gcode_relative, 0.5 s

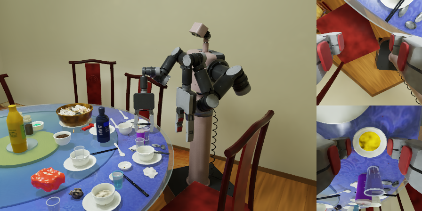R 439 -16 16, 11 31 -95, -94 35 1, 86. L 344 424 169, 1 -1 -100, 3 -100 1, 106. Camera 951 1677 850, -32 -88 -34, -94 34 0

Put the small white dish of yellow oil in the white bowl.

T1 G91 G1 X-0.9 Y-0.6 Z-0.2 A0.0 B0.1 C-0.2 S57.8
